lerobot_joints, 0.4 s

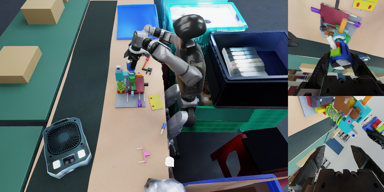R joints -23 -59 -14 7 -87 -66 -24, 319 -178 181, 60 75 -28, -37 57 74, 65. L joints -142 21 -113 22 -32 -14 -75, 288 -38 228, 27 8 -96, -25 97 1, 46. Camera 260 737 948, -3 -61 -79, -100 5 0
{"right_j1.pos": -23.2, "right_j2.pos": -58.9, "right_j3.pos": -13.8, "right_j4.pos": 7.5, "right_j5.pos": -87.1, "right_j6.pos": -65.6, "right_j7.pos": -23.6, "right_grip.pos": 79, "left_j1.pos": -142.3, "left_j2.pos": 20.8, "left_j3.pos": -112.8, "left_j4.pos": 22.2, "left_j5.pos": -32.3, "left_j6.pos": -13.9, "left_j7.pos": -75.5, "left_grip.pos": 56}

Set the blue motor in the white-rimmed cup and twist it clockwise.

{"right_j1.pos": -23.2, "right_j2.pos": -58.9, "right_j3.pos": -13.8, "right_j4.pos": 7.5, "right_j5.pos": -87.1, "right_j6.pos": -65.6, "right_j7.pos": -23.6, "right_grip.pos": 81, "left_j1.pos": -142.4, "left_j2.pos": 20.8, "left_j3.pos": -113.0, "left_j4.pos": 21.2, "left_j5.pos": -32.2, "left_j6.pos": -13.5, "left_j7.pos": -74.2, "left_grip.pos": 0}
